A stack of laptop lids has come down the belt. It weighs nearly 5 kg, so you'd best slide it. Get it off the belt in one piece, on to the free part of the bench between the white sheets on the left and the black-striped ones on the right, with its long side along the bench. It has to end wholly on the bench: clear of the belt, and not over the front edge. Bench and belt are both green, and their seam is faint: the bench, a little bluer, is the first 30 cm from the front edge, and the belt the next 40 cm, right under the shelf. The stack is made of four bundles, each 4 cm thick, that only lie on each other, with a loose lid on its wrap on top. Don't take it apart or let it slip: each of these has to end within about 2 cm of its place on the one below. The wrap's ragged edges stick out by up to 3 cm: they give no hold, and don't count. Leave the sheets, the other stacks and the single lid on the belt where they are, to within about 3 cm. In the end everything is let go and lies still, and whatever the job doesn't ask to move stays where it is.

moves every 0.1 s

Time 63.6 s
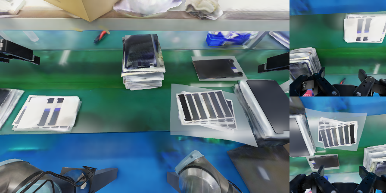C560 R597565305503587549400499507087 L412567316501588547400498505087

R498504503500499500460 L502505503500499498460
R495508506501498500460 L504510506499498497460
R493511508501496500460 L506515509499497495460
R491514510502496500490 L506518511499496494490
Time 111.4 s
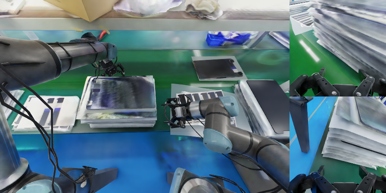C560 R529652305437575519489467594087 L465657360552570450427505432086

R506496501 L500500506
R505497501 L500500505
R505497501 L499500505
R505497501 L499500504
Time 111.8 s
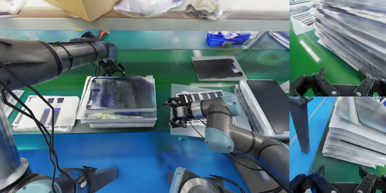C560 R530651305437575519489467594087 L465657362552570450427505432086

R505497501 L499500504501500500500
R504497501 L499500504
R504498501 L500501504
R504498501 L500501504
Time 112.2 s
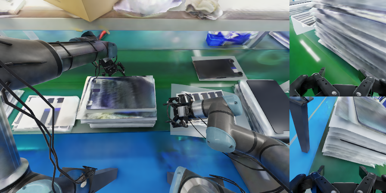C560 R531650305437575519489467594087 L465657362552570451427505432086

R504498501 L500501504
R504498500 L499501504
R504497500 L499501504
R504497500 L499500504
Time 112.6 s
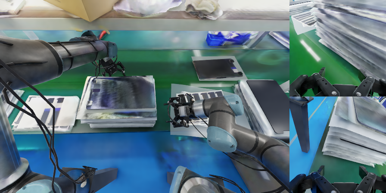C560 R532650305437575519489467594087 L465657363552570451427506432086

R503498500 L499501503
R503498501 L499501502
R502499501
hold
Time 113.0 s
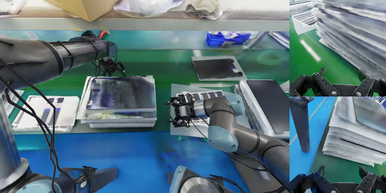C560 R533650305437575519489467594087 L465656364552570451427506432086

hold
hold
hold
hold
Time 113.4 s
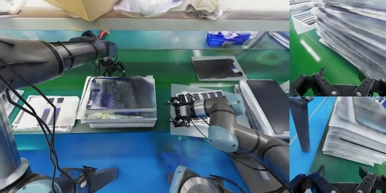C560 R533650305437575519489467594087 L465657364552570451427506432086

hold
hold
hold
hold
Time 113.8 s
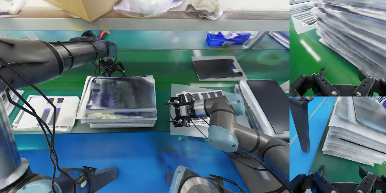C560 R533650305437575519489467594087 L465657364552570451427506432086

hold
hold
hold
hold
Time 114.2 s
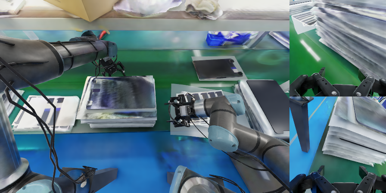C560 R533649305437575519489467594087 L465657364552570451427506432086

done
